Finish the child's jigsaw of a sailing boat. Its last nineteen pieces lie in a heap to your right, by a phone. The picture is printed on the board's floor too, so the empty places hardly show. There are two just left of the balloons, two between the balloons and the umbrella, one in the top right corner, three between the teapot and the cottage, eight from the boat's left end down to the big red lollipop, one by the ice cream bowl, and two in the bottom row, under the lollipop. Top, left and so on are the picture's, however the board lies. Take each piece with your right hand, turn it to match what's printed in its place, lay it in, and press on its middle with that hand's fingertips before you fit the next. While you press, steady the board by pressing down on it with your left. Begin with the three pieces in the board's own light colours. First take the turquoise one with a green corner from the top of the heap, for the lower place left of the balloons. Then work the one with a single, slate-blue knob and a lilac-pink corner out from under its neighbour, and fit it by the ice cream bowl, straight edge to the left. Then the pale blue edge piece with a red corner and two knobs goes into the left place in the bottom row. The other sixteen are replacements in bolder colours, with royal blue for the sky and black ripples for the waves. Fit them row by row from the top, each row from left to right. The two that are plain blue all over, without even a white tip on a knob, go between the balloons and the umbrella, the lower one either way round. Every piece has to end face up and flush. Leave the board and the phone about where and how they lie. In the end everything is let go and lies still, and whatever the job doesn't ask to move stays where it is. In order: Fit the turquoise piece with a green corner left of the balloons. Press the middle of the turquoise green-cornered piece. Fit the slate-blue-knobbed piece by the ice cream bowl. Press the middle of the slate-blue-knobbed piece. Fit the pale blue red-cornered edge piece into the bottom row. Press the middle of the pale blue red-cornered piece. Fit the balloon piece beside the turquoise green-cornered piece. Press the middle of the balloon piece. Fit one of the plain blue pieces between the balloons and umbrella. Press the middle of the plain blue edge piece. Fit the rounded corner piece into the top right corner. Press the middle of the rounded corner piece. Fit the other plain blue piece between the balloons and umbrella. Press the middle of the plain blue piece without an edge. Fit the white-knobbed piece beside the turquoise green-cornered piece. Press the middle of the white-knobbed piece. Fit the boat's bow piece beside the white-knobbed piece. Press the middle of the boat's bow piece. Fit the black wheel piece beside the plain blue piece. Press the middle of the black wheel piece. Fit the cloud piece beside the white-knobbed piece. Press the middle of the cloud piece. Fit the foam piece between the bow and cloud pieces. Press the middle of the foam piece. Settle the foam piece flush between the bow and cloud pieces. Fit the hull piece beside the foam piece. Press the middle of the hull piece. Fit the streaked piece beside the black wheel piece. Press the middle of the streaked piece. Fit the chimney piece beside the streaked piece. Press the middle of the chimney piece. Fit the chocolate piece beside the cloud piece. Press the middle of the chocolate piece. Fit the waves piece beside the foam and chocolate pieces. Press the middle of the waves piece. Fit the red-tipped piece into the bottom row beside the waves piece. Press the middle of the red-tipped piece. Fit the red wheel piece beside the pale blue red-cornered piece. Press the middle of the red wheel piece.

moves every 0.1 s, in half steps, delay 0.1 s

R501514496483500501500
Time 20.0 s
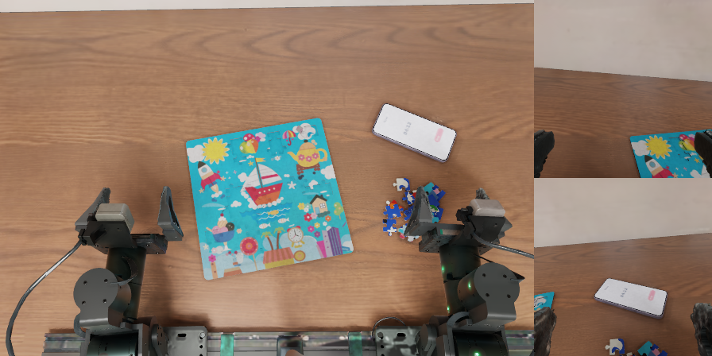C571 R575676306503515599600507496095 L446673304501510600600491500093

R502528494468500500500
R504524493462500500500
R506494496468500500500
R505488497468498500500
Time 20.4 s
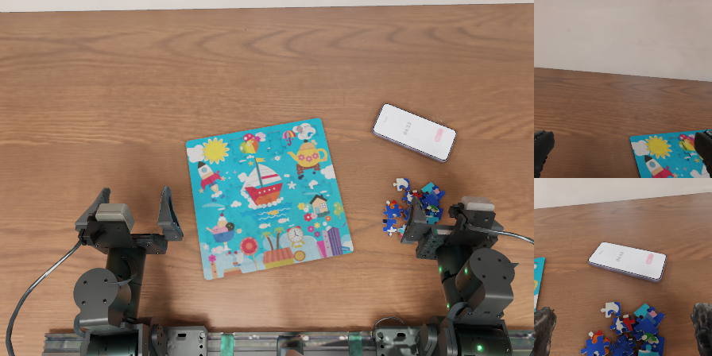C571 R575687304504538592600506493095 L446673304501510600600491500093

R503494497466498499500
R503494499466498499500
R504494501467498498500
R505496504469498498500
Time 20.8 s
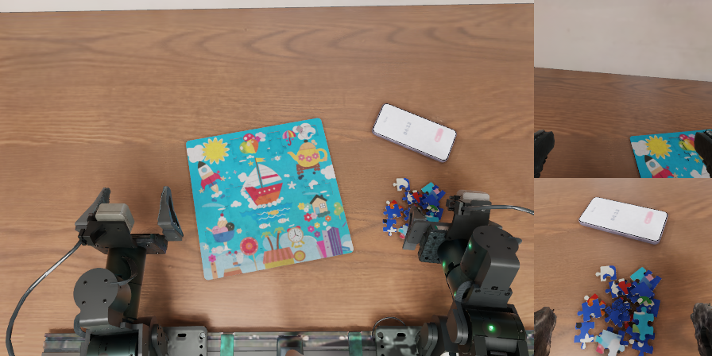C571 R576693301503562578600505492095 L446673304501510600600491500093

R506498506469498498500
R506500506466498499500
R508498509466498499500
R508496513471500499500
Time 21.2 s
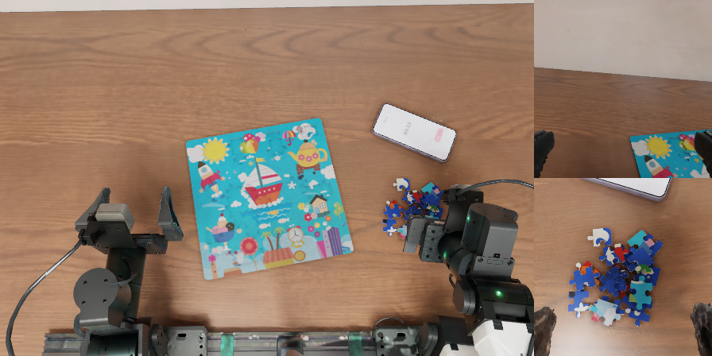C571 R576699298503581559600503492095 L446673304501510600600491500093

R508494515475500498500
R507490517482500498500
R506482519492500497500
R508480520497500497500
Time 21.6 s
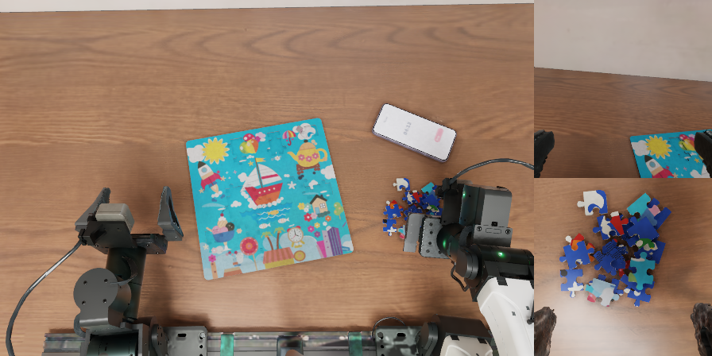C571 R576704297501592540600502492095 L446673304501510600600491500093

R508482520495500496500
R508488520491500497500
R510490520489500496500
R510486520493500496500
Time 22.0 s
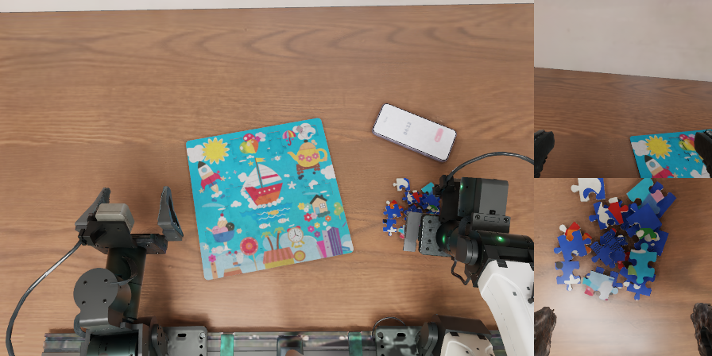C571 R576706296501595531600502493095 L446673304501510600600491500093

R510480522
R509476524506500496500
R508474526508500496500
R507476523508500496500
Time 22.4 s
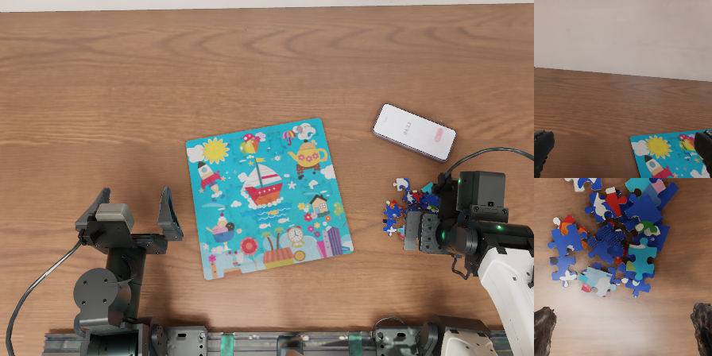C571 R577707296501596527600501493095 L446673304501510600600491500093

R506482519505502497500
R503490509
R503494505
hold
